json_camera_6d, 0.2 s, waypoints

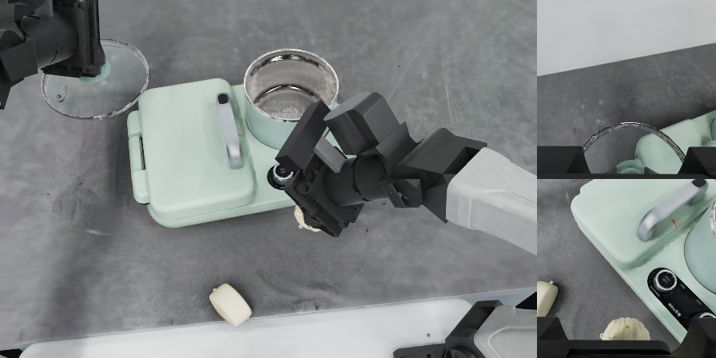R 73 48 729, -55 15 82, 47 -75 45, 41. L -255 -170 714, 10 -39 91, 99 13 -6, 27. Camera 760, 1 -53 -85
{"right": {"position": [0.073, 0.048, 0.729], "rotation": [-0.688, -0.640, -0.342, 0.475, -0.754, 0.455], "gripper": 0.041}, "left": {"position": [-0.255, -0.170, 0.714], "rotation": [0.091, -0.910, -0.404, 0.990, 0.125, -0.059], "gripper": 0.027}}

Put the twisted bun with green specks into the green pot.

{"right": {"position": [0.064, -0.054, 0.719], "rotation": [-0.731, -0.598, -0.327, 0.416, -0.772, 0.481], "gripper": 0.036}, "left": {"position": [-0.254, -0.171, 0.714], "rotation": [0.098, -0.910, -0.403, 0.989, 0.135, -0.065], "gripper": 0.000}}
